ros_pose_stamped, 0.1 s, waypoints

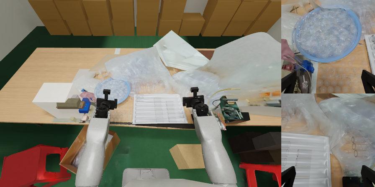R 605 -303 353, 80 -11 -60, 0 -98 18, 89. L 590 296 341, 77 10 -63, 0 -99 -15, 89. Base. Camera 159 59 1064, 56 0 -83, 0 -100 0
right_pose: {position: {x: 0.6051, y: -0.3031, z: 0.3535}, orientation: {x: 0.892, y: 0.038, z: 0.443, w: 0.080}}
right_gripper: {position: 0.0890}
left_pose: {position: {x: 0.5896, y: 0.2957, z: 0.3405}, orientation: {x: -0.901, y: 0.030, z: -0.427, w: 0.068}}
left_gripper: {position: 0.0891}
base: {forward: 0.0000, left: 0.0000, turn_left: 0.000}

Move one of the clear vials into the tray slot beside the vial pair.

base: {forward: 0.0097, left: 0.0041, turn_left: 0.001}
